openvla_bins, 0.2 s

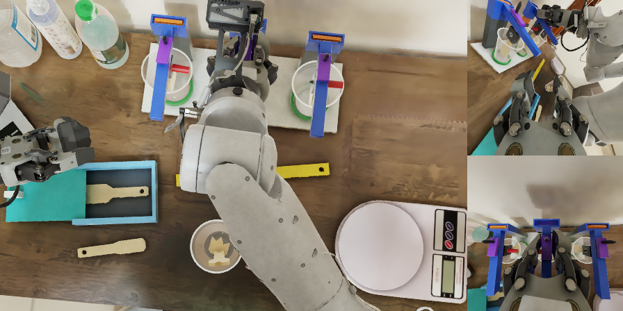R 18 -160 844, 10 -69 71, 99 11 -2, 19. L -210 -14 831, 95 -23 22, 31 52 -80, 34. Camera 1007, 0 -16 -99

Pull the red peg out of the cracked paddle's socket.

128 127 126 128 128 128 0 128 128 128 128 128 128 76
